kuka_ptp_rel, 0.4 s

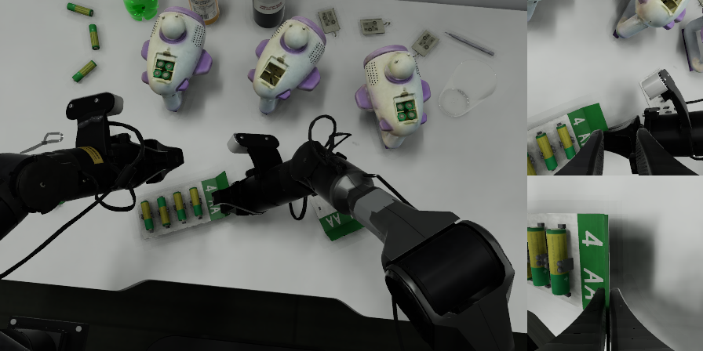R joints 39 125 -68 59 40 -30, 261 47 33, -14 61 -78, 27 -74 -62, 1. L joints -23 75 -45 -31 31 -10, 285 125 195, 41 -47 -78, 5 -84 53, 21. Camera 101 -30 863, 25 3 -97, 12 -99 0

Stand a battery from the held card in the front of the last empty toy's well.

R: PTP_REL {A1 5.86, A2 -13.72, A3 14.32, A4 5.96, A5 -15.90, A6 14.18}
R: GRIP(0.0)
L: GRIP(21.2)
